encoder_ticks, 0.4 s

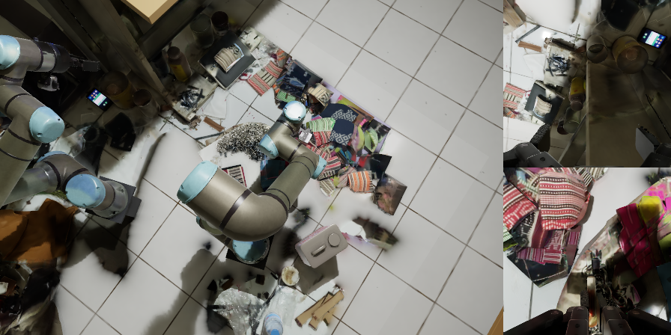R joints 70 -85 129 -134 -90 -98, 441 -319 57, 0 0 -100, -98 19 0, 10. L joints 71 -126 111 -104 -83 -15, 381 355 432, 49 -2 -87, 2 100 -2, 88. Camera -5 -314 1349, 22 7 -97, 30 -95 0
2850,1082,3510,521,1025,936,10,2861,615,3312,862,1107,1875,88

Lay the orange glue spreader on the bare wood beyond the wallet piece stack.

2868,1136,3483,494,1024,988,0,2861,615,3312,862,1107,1875,88
